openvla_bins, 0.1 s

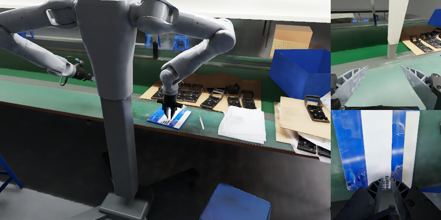R 22 40 1300, 0 87 50, 89 22 -39, 17. L -451 -185 1465, 43 16 89, 85 26 -46, 83. Camera 723, 0 -86 -50

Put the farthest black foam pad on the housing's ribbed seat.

128 129 129 128 128 128 49 128 128 128 128 128 128 255
